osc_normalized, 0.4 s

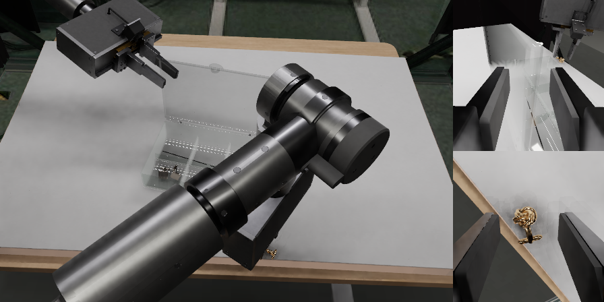R 586 -99 28, 6 4 -100, 90 44 7, 32. L 558 177 143, 41 -88 -25, -89 -44 8, 23. Camera 380 -334 585, 32 56 -76, 88 -48 2

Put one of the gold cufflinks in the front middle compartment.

[-0.013, 0.002, -0.064, -0.024, -0.001, 0.019, 0.20, 0.000, 0.000, 0.000, 0.000, 0.000, 0.000, 0.44]
